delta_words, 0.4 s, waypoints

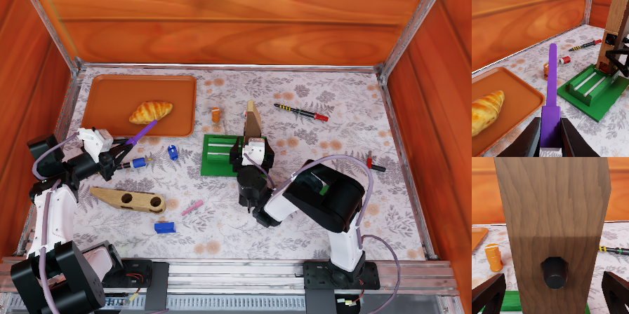R 70 830 501, 6 6 100, 100 -1 -6, 77. L -262 746 434, 72 25 65, 67 2 -75, 14. Camera 957, 2 88 48, 100 -3 0

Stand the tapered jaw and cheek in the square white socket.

R left 2 up 7 away 1 tipaway 1 tipleft 2 open 1 L right 0 close 14
